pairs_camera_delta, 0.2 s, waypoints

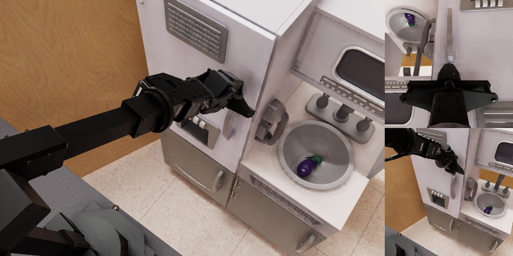R 70 -50 589, 42 -5 91, -75 -58 31, 0. Camera 827, 0 -47 -88

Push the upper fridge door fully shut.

position x=+2 y=-2 z=-1 rotation rx=+0.5 ry=+0.3 rz=+0.1
